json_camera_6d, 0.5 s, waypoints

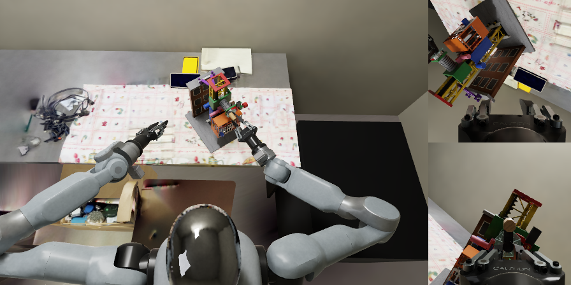R 81 -113 1123, -53 -77 34, 75 -62 -23, 19. L -206 -77 1051, 38 -54 75, -85 11 51, 50. Camera 1221, 0 -43 -90
{"right": {"position": [0.081, -0.113, 1.123], "rotation": [-0.388, -0.131, -0.912, 0.751, -0.619, -0.231], "gripper": 0.019}, "left": {"position": [-0.206, -0.077, 1.051], "rotation": [0.362, 0.835, 0.415, -0.851, 0.113, 0.514], "gripper": 0.050}}

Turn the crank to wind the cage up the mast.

{"right": {"position": [0.081, -0.116, 1.115], "rotation": [-0.728, 0.239, -0.643, 0.415, -0.593, -0.690], "gripper": 0.000}, "left": {"position": [-0.206, -0.077, 1.051], "rotation": [0.363, 0.834, 0.415, -0.850, 0.113, 0.515], "gripper": 0.050}}
